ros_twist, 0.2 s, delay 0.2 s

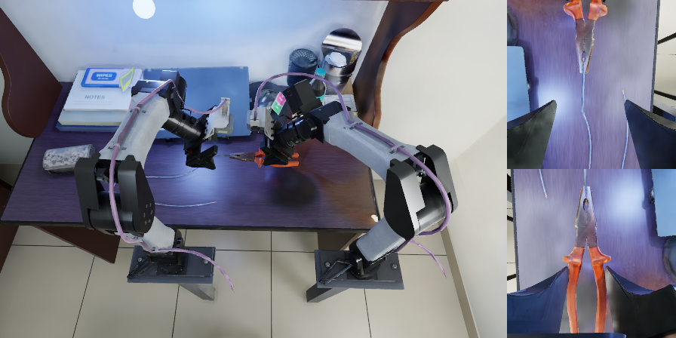R 268 7 135, 1 73 -68, 100 -3 -1, 45. L 260 147 161, 0 -68 -73, -100 -2 1, 86. Camera -162 29 858, 47 1 -88, 3 -100 0

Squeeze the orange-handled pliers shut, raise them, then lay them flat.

right_twist: {linear: {x: -0.008, y: 0.000, z: -0.005}, angular: {x: 0.00, y: -0.02, z: 0.02}}
right_gripper: {position: 0.000}
left_twist: {linear: {x: 0.000, y: 0.000, z: 0.000}, angular: {x: 0.00, y: 0.00, z: 0.00}}
left_gripper: {position: 0.087}
